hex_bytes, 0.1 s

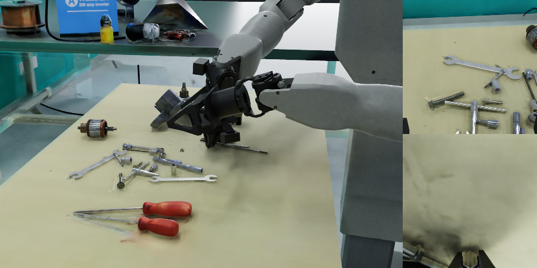R 24 522 1183, -12 96 25, -90 0 -43, 12. L -48 369 987, -89 35 29, 30 -2 95, 89. Camera 536, 0 39 92, 100 0 0

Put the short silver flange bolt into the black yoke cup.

8057FF7487F882D7D2EF3800800800800800800020
